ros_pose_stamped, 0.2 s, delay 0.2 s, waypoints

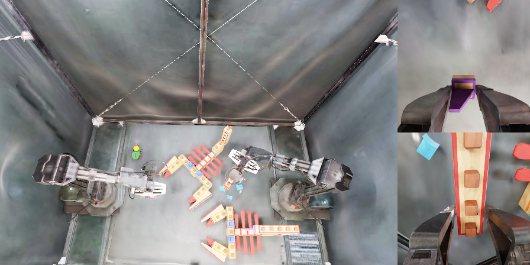R 142 -208 92, 3 4 -100, 57 82 5, 31. L -12 216 89, -1 -4 -100, 1 -100 4, 30. Camera -220 17 1235, 43 -1 -90, 2 -100 2
right_pose: {position: {x: 0.1418, y: -0.2077, z: 0.0919}, orientation: {x: 0.299, y: 0.954, z: 0.024, w: 0.008}}
right_gripper: {position: 0.0308}
left_pose: {position: {x: -0.0116, y: 0.2158, z: 0.0889}, orientation: {x: 1.000, y: 0.007, z: -0.008, w: 0.022}}
left_gripper: {position: 0.0302}

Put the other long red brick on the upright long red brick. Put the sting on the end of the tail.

right_pose: {position: {x: 0.1470, y: -0.1657, z: 0.1283}, orientation: {x: 0.367, y: 0.923, z: 0.111, w: 0.022}}
right_gripper: {position: 0.0000}
left_pose: {position: {x: -0.0032, y: 0.1795, z: 0.1536}, orientation: {x: 0.999, y: 0.006, z: -0.008, w: 0.050}}
left_gripper: {position: 0.0000}
